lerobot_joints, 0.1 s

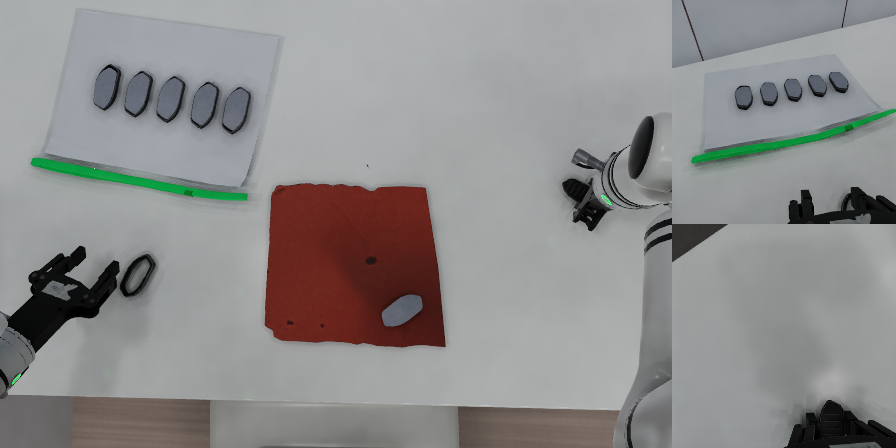R joints 51 92 -131 -17 84 60 108, 393 -383 13, 5 -2 -100, -87 49 -5, 27. L joints -19 -70 -3 -106 46 42 63, 293 231 65, 64 -23 -73, -35 -94 -1, 42. Camera 282 -191 843, 9 14 -99, 3 -99 -14
{"right_j1.pos": 51.3, "right_j2.pos": 91.5, "right_j3.pos": -131.0, "right_j4.pos": -16.6, "right_j5.pos": 84.3, "right_j6.pos": 59.5, "right_j7.pos": 108.2, "right_grip.pos": 44, "left_j1.pos": -19.1, "left_j2.pos": -70.2, "left_j3.pos": -2.9, "left_j4.pos": -106.3, "left_j5.pos": 45.9, "left_j6.pos": 41.9, "left_j7.pos": 63.4, "left_grip.pos": 68}

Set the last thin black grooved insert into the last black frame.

{"right_j1.pos": 51.3, "right_j2.pos": 91.6, "right_j3.pos": -131.6, "right_j4.pos": -16.5, "right_j5.pos": 84.6, "right_j6.pos": 59.5, "right_j7.pos": 108.2, "right_grip.pos": 46, "left_j1.pos": -14.9, "left_j2.pos": -70.5, "left_j3.pos": -1.8, "left_j4.pos": -107.1, "left_j5.pos": 50.6, "left_j6.pos": 42.2, "left_j7.pos": 63.5, "left_grip.pos": 70}
